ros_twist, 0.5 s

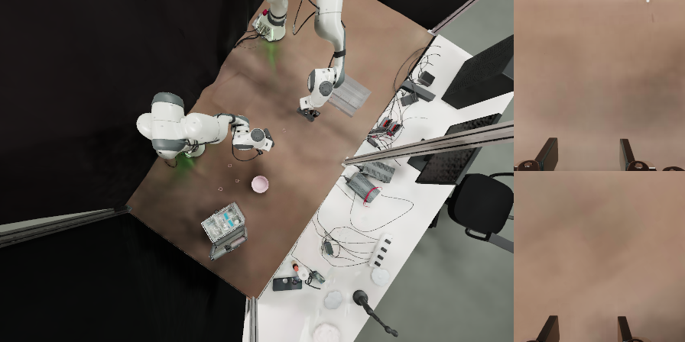R 380 -279 63, 0 0 -100, 85 -53 0, 51. L 533 99 98, 0 0 -100, -100 5 0, 55. Camera 500 -452 1294, -2 3 -100, 82 57 0

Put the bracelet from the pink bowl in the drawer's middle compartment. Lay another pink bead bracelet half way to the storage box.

right_twist: {linear: {x: -0.053, y: -0.132, z: 0.001}, angular: {x: 0.01, y: -0.01, z: -0.38}}
right_gripper: {position: 0.050}
left_twist: {linear: {x: -0.052, y: -0.126, z: -0.030}, angular: {x: 0.00, y: 0.00, z: 0.00}}
left_gripper: {position: 0.054}
